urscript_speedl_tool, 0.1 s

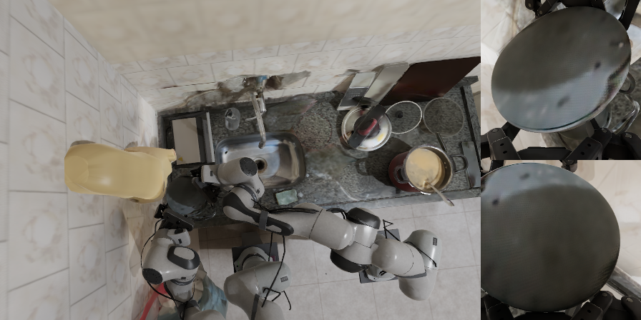R -188 1207 58, -62 77 -14, -58 -33 75, 88. L -269 1194 -36, 3 81 59, 80 33 -49, 88. Camera 1440, 0 99 14, 100 0 0

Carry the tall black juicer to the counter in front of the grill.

speedl(in_tool([-0.043, -0.025, 0.026, 0.00, 0.00, 0.00]), a=5) # right
rq_move(0) # right
speedl(in_tool([-0.029, 0.014, 0.028, 0.01, -0.01, -0.02]), a=5) # left
rq_move(1) # left
